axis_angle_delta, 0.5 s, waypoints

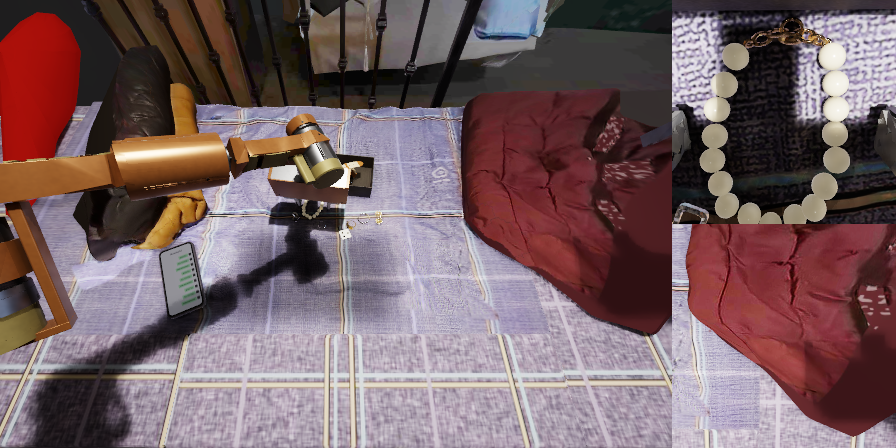R 428 -460 327, 28 0 -96, 2 -100 1, 84. L 510 54 26, 17 2 -99, -12 -99 -4, 63. Camera 170 2 586, 45 0 -89, 0 -100 0

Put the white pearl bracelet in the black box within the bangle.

right position: 0.1 -0.2 0.1
left position: -0.5 -0.7 -0.3; rotation: 0.12 0.78 0.62 0.5; gripper: 6.3
